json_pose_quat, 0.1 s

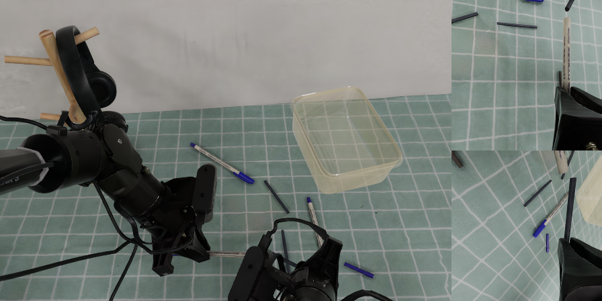R 204 -66 112, 54 -24 -80, 69 -41 59, 4. L 249 92 104, -22 -48 -85, -97 7 21, 8. Camera 35 38 641, 60 2 -80, -1 -100 -4
{"right": {"position": [0.204, -0.066, 0.112], "rotation": [0.252, 0.820, 0.479, 0.185], "gripper": 0.004}, "left": {"position": [0.249, 0.092, 0.104], "rotation": [0.258, 0.673, -0.686, 0.098], "gripper": 0.008}}

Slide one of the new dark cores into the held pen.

{"right": {"position": [0.204, -0.065, 0.108], "rotation": [0.256, 0.818, 0.482, 0.183], "gripper": 0.000}, "left": {"position": [0.248, 0.092, 0.104], "gripper": 0.000}}
